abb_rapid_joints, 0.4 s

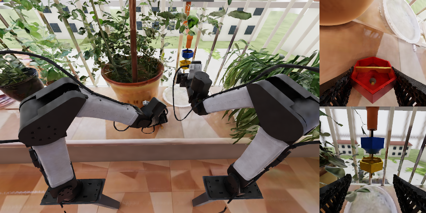R joints 23 98 47 57 23 -2, 473 -180 257, 100 0 10, 0 -100 0, 87. L joints -52 110 60 0 -19 -55, 326 -25 44, 62 -29 -73, 3 -92 39, 72. Camera -89 -15 568, 70 -2 -72, -2 -100 1
T_ROB_R: MoveAbsJ [23.3,98.3,46.9,57.3,22.6,-1.9], vmax, fine, tool0;
T_ROB_R: g_MoveTo 87.3;
T_ROB_L: MoveAbsJ [-52.0,109.9,59.9,0.2,-18.5,-55.5], vmax, fine, tool0;
T_ROB_L: g_MoveTo 71.9;

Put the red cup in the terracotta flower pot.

T_ROB_R: MoveAbsJ [23.3,98.0,46.7,56.2,21.8,-1.8], vmax, fine, tool0;
T_ROB_R: g_MoveTo 87.7;
T_ROB_L: MoveAbsJ [-52.0,109.9,59.8,0.4,-18.8,-55.6], vmax, fine, tool0;
T_ROB_L: g_MoveTo 36.5;
